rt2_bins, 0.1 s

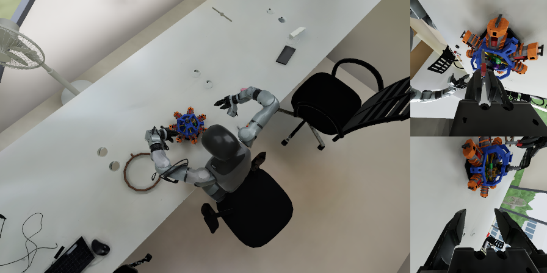R 265 -216 152, 50 60 -63, 41 47 78, 51. L 307 65 142, -20 -69 -69, 92 10 -37, 7. Camera -76 196 1235, 23 -20 -95, -68 -74 -1

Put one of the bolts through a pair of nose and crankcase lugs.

0 128 128 128 128 128 128 95 132 127 127 135 118 118 255
